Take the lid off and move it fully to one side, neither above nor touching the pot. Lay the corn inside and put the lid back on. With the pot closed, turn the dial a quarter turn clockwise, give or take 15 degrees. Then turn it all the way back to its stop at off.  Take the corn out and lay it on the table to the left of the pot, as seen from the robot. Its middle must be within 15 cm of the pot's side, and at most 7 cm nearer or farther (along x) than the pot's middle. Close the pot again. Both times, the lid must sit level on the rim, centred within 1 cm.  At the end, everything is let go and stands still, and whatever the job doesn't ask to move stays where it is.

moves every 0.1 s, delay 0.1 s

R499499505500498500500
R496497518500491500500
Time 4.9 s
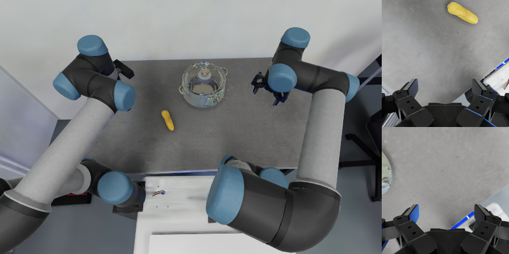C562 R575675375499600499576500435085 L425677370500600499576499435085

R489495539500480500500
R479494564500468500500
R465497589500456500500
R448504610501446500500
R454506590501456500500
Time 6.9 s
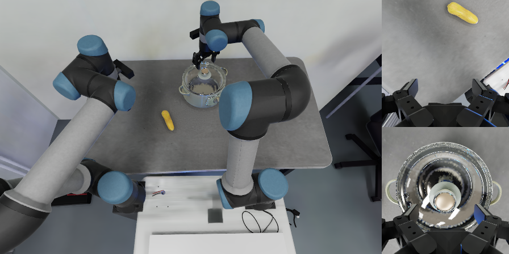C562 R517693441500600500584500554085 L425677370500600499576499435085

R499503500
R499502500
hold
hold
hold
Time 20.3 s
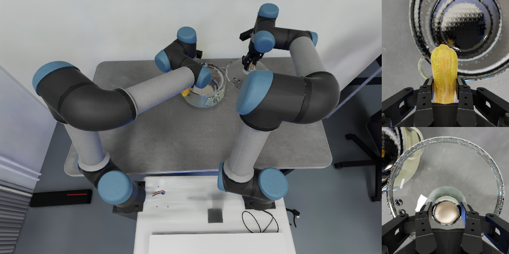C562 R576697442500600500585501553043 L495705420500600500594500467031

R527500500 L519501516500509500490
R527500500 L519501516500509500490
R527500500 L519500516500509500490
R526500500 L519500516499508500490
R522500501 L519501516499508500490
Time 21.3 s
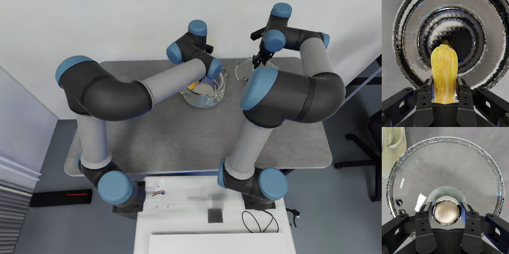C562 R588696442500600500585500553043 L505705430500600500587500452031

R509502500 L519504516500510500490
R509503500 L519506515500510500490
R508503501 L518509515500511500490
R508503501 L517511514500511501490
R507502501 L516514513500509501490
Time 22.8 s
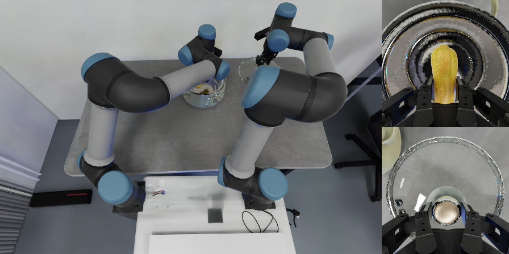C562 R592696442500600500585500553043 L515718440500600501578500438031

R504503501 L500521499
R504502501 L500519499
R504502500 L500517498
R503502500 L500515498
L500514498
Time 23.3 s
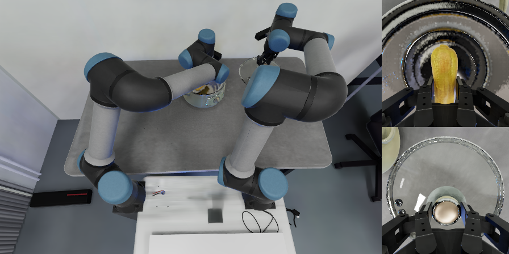C562 R593696442500600500585500553043 L516723440500600501578500438031

L500513498
L500513498
L500512498
L500511498
L500510499
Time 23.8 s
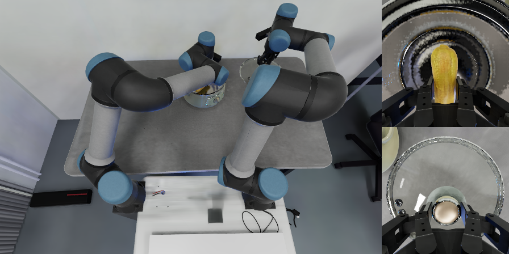C562 R594697442500600500585500553043 L515726440500600501578500438031

L500509499
L500509499
L500508498
L500508498
L500508498
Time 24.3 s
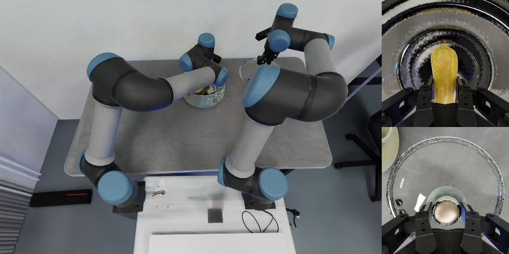C562 R593697442500600500585500553043 L516728440500600501578500438031

L500508498
L500508498
L500507498
L500507498
R500499500 L500507498
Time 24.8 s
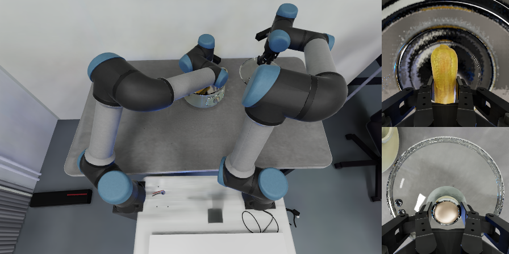C562 R593697442500600500585500553043 L515729440500600501578500438031

L500507498
L500507498
L500507498
L500506498
L500505499
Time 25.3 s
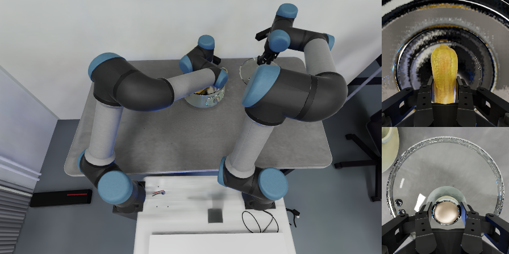C562 R593697442500600500585500553043 L515730440500600501578500438031

L500504499
L500503499
L500503499
L500502499
hold
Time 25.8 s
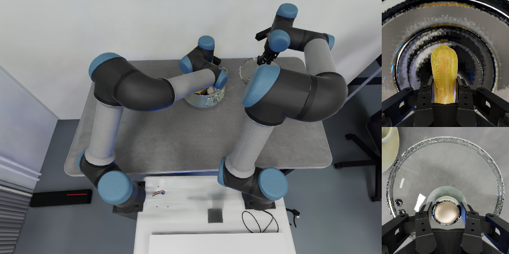C562 R593697442500600500585500553043 L515731440500600500578500438031

hold
hold
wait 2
L500499500500500500539
L500499500500500500539
L500499500500500500539
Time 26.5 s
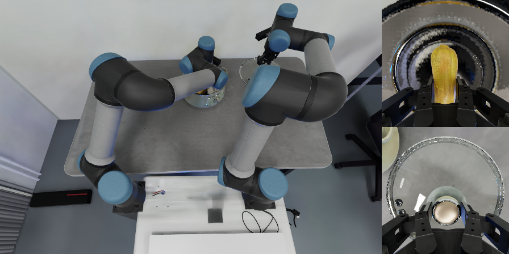C562 R593697442500600500585500553043 L515731440500600500578500438031

L500499500500500500539
R494500501 L500493500500500500530
R489500501 L500488500500500500514
R483500501 L500482500
R479500500 L501477501
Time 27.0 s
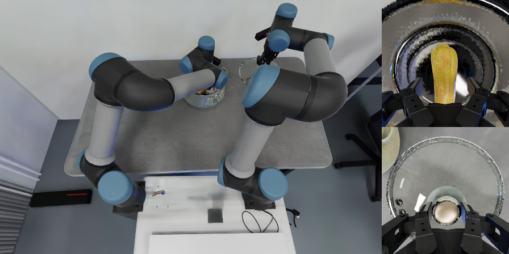C562 R592697442500600500585500553043 L515731439500600500578500438070

R476500500 L501474501
R475501499 L501472501
R474501499 L501471501
R474502499 L501471501
R474502499 L501471501
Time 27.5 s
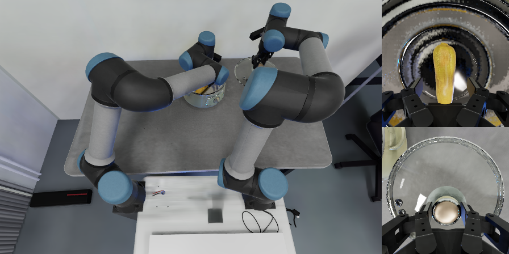C562 R586696442500600500585500553043 L515725439500600500578500438070

R475502499 L501471501
R475502499 L501471501
R475502499 L500471501
R474501499 L498472502
R474501499 L496472502
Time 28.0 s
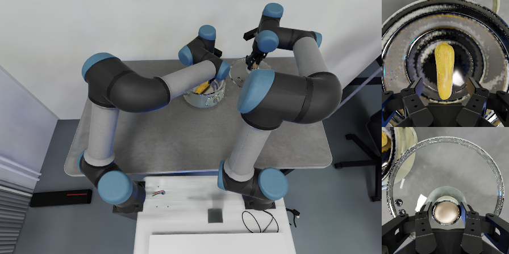C562 R579696442500600500585500553043 L515717439500600500578500438070

R474501500 L493473503
R474502499 L490474503
R474502499 L486477504
R474502499 L483479505
R474502499 L480482506
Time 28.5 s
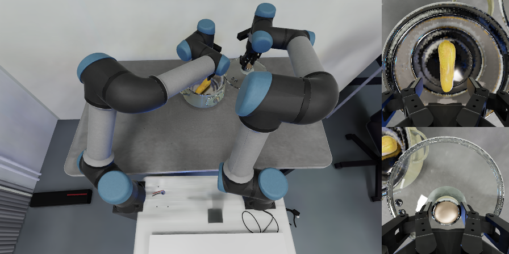C562 R571696442500600500585500553043 L513711439500600500578500437070

R474502499 L478485506
R474502499 L477488506
R474502500 L475491506
R474502500 L474494505
R475502500 L474495505
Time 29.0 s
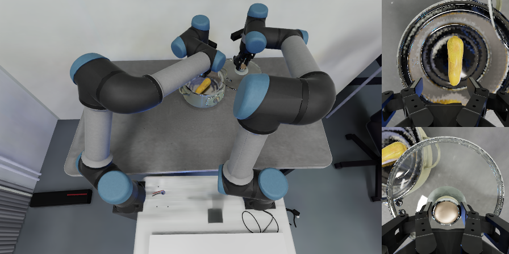C562 R563696441500600500585500553043 L506707441500600500578500437070

R475502500 L474496505
R475503500 L474497505
R475503500 L474497506
R474504500 L474497506
R474504501 L474497506
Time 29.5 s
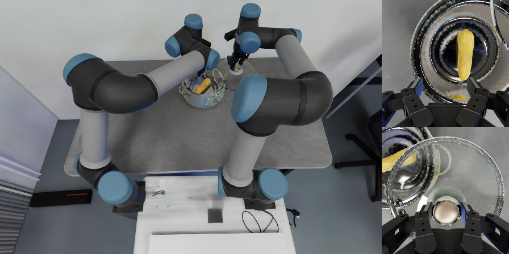C562 R555696441500600501585500553043 L499707442500600500578500437070

R474504501 L474498505
R474504501 L474498505
R475504500 L474498505
R475504500 L474498505
R475504500 L474497505
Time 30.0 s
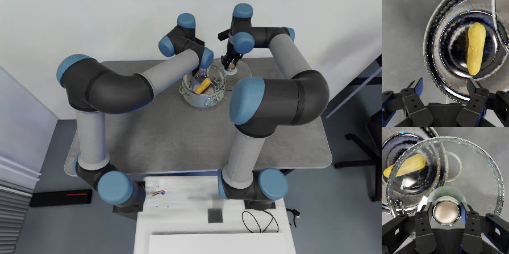C562 R549696441500600501585500553043 L492707443500600500578500437070

R475504500 L474497505
R474504500 L474497505
R474505500 L474498506
R474505500 L474498506
R474505500 L474498506
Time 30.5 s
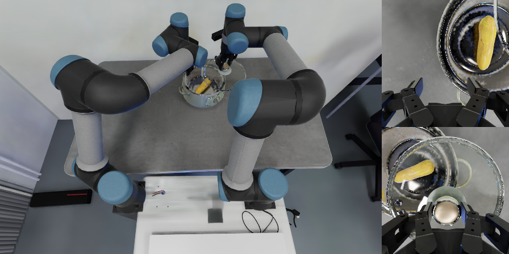C562 R541696441500600501585500553043 L484707444500600500578500437070

R475505500 L474498505
R475504500 L474498505
R475504500 L474498505
R475504500 L474498505
R475505500 L474497505
